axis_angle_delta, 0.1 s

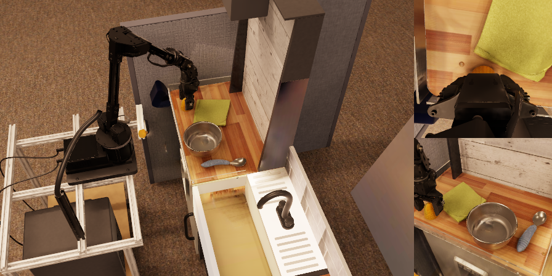R 239 153 28, -3 -1 -100, 12 -99 1, 45. Camera 78 -825 1038, 15 62 -77, 97 -23 0

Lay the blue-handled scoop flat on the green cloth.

position: -0.2 0.2 0.0; gripper: 4.6
